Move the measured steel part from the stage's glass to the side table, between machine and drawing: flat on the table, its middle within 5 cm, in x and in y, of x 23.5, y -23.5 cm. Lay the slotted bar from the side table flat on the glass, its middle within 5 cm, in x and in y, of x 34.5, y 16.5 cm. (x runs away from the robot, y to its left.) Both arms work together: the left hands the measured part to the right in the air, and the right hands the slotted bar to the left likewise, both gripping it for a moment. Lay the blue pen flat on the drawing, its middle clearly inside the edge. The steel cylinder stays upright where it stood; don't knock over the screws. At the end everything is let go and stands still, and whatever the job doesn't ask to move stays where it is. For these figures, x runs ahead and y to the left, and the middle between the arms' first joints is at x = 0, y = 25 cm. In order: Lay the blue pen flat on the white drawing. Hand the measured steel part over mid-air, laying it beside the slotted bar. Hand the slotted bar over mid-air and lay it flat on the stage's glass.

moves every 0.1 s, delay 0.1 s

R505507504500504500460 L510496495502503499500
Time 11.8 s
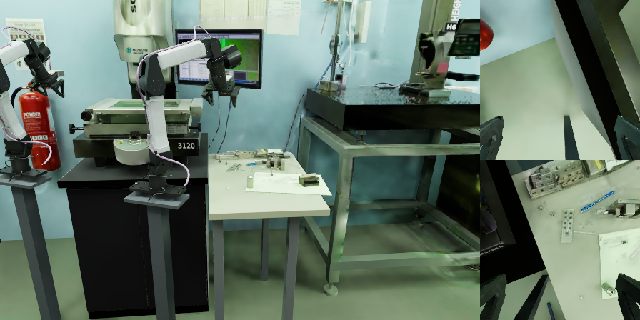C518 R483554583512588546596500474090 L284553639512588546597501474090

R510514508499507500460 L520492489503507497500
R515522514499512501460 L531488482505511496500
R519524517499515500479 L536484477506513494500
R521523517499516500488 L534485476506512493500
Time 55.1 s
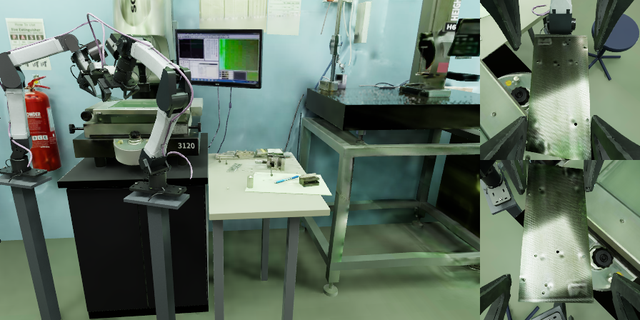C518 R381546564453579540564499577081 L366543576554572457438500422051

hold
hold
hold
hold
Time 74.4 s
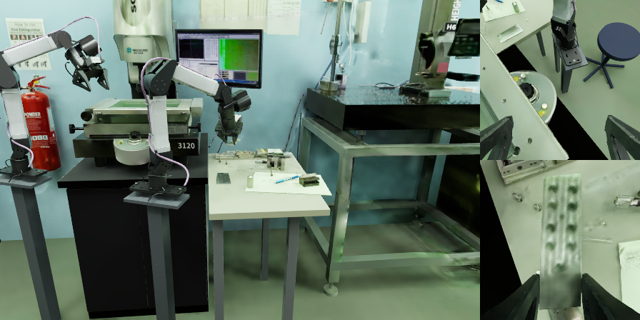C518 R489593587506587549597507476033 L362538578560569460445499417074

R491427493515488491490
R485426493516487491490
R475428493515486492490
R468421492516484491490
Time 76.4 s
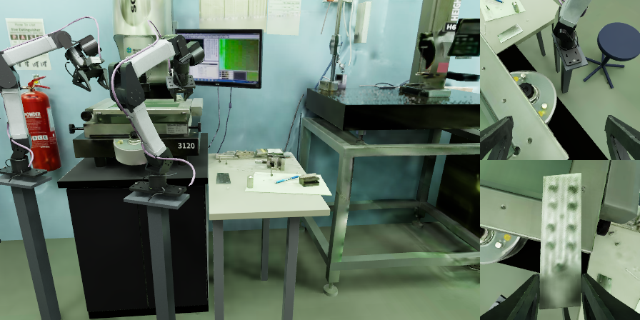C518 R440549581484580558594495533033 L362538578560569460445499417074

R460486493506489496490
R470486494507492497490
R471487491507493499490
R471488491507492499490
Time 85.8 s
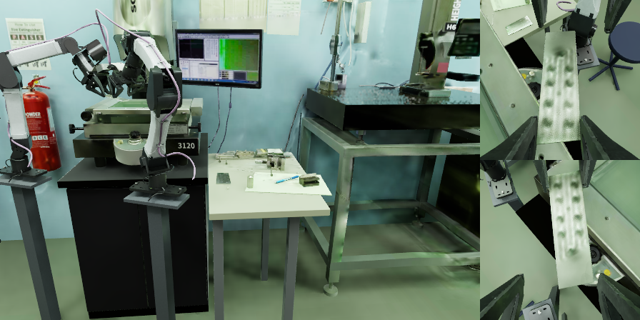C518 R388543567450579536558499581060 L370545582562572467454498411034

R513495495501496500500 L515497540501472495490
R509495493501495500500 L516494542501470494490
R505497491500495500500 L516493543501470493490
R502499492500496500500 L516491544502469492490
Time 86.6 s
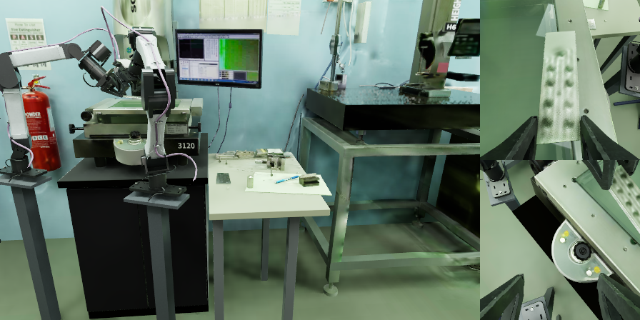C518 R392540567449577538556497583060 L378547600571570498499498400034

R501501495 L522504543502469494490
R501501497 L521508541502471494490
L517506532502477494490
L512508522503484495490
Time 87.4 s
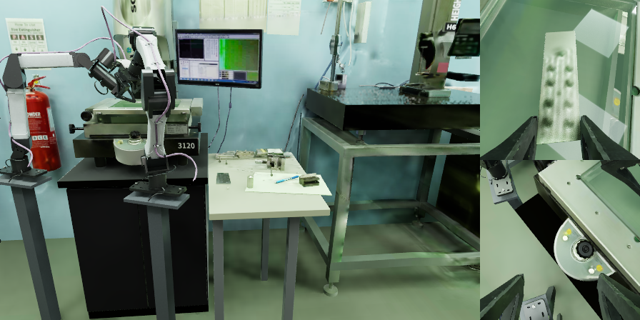C518 R392540566449578536555498583060 L384555614568569524535498406034

L503497508504496494490
L501499507503496495490
L499501506503496496490
L497501505503496497490
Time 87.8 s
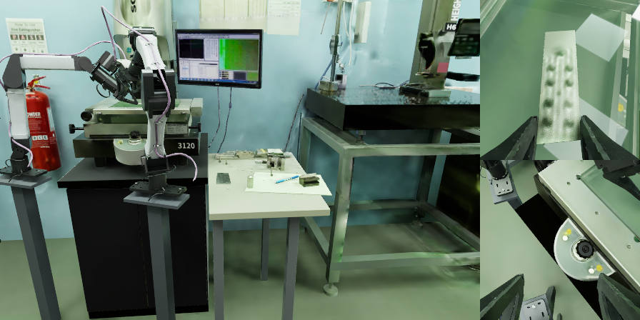C518 R392540566449578536555498583060 L386557615570566525535498407034

L496500504502496498490
L496500504502496499490
L496500504502496499490
L496500505502496499490
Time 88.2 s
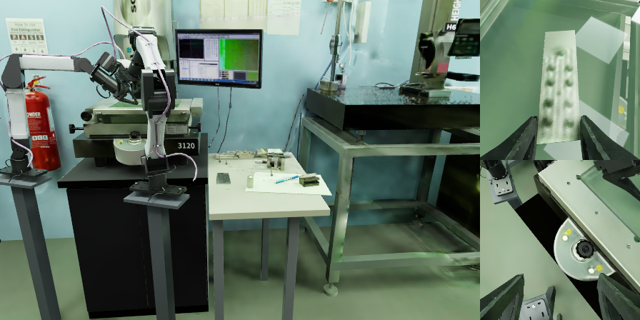C518 R392540566449578536555498583060 L386557615571565526535498407034

L496500504501496499490
L496500504501496500490
L496500504501497500490
L497500503
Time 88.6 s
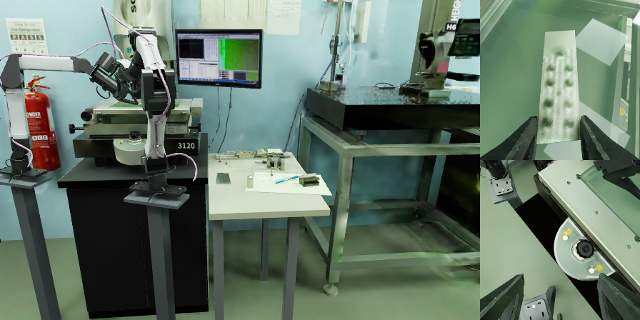C518 R392540566449578536555498583060 L386557615572564527537498407034

L498500502
hold
hold
hold
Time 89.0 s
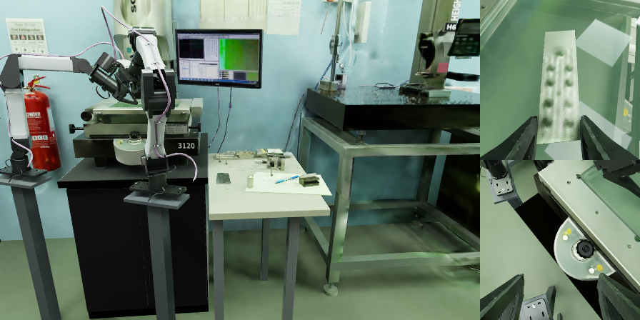C518 R392540566449578536555498583060 L386557616571564529538499408034

L500500499500500500528
L500500499500500500528
L500500499500500500524
hold
hold
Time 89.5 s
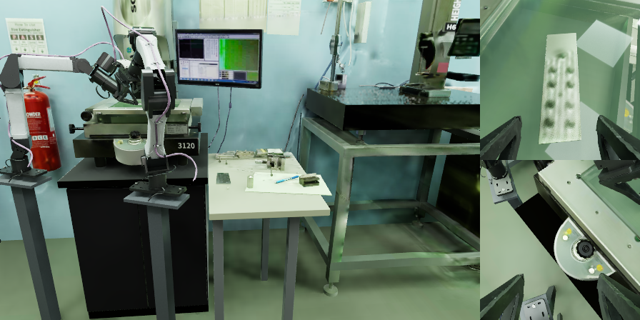C518 R392540566449578536555498583060 L385557616571564530539500408060

hold
L495493497
L490486495
L477477490
L467468486
L468470486
L474479489
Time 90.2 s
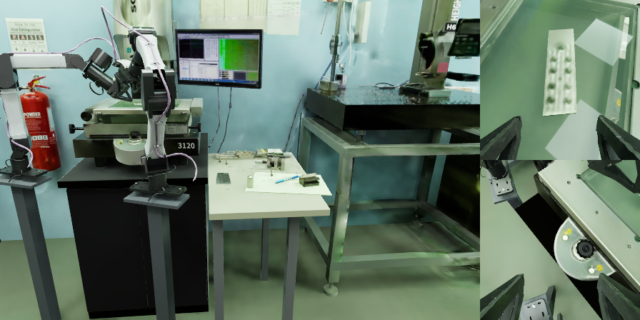C518 R392540566449578536555498583060 L379551613571564530539500408060

L483492492
L489501495498501503500
L491504496498501504500
L491502495499501503500
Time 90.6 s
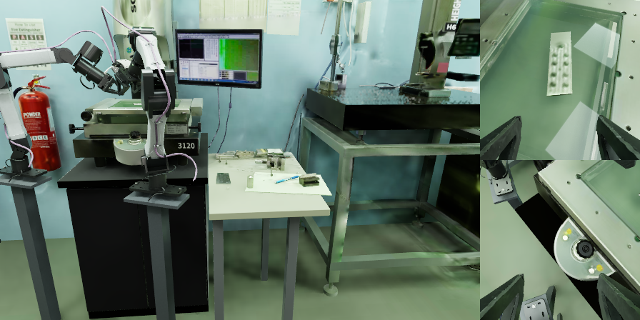C518 R392540566449578536555498583060 L373546610572563530539500408060

L490499495
L490497495
L492498496
L496501497
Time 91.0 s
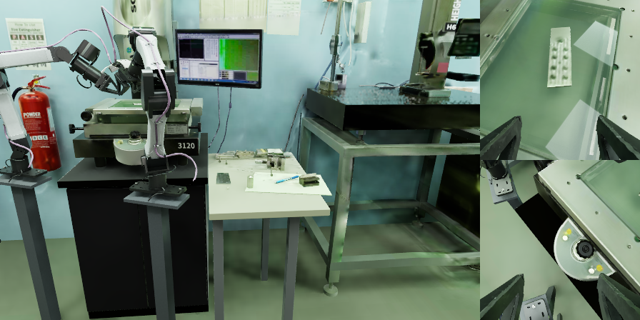C518 R392540566449578536555498583060 L370545609572563530539500408060

L498504498
L499504499
L500504499
L500504499
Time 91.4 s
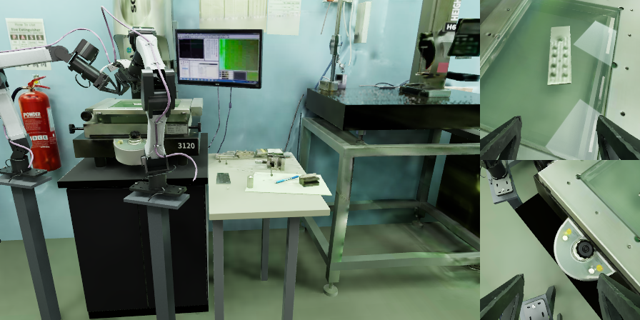C518 R392540566449578536555498583060 L370545609571563530539500408060

L500503499
L500503499
L501502500
hold
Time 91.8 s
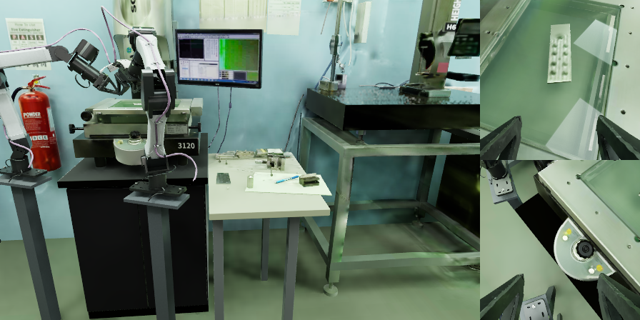C518 R392540566449578536555498583060 L369545609571564530539500408060

hold
hold
hold
hold
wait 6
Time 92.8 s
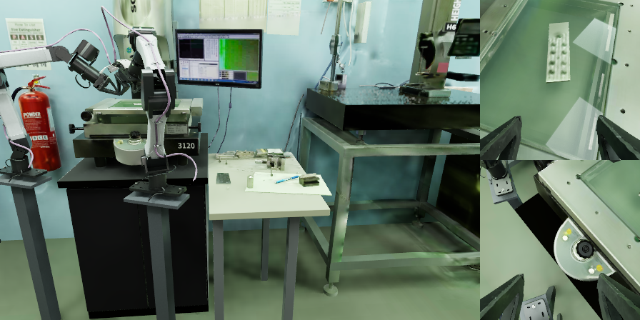C518 R392540566449578536555498583060 L369545609571564529538500408060

hold
hold
hold
hold
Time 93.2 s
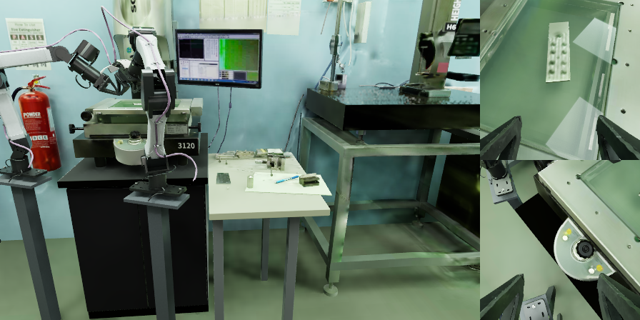C518 R392540566449578536555498583060 L370546609571565529538500408060

done
